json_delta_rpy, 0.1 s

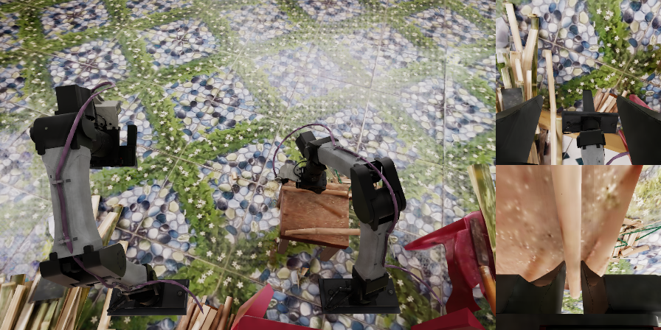R 344 -228 278, -2 -1 -100, 100 -9 -2, 17. L 269 359 573, 46 1 -89, 3 -100 0, 87. Camera -138 34 1217, 53 -1 -85, -1 -100 1

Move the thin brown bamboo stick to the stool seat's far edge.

{"right": {"position": {"x": -1.4, "y": 0.0, "z": -2.7}, "rotation": {"roll": 0.0, "pitch": 0.1, "yaw": 0.0}, "grip": 0.04}}
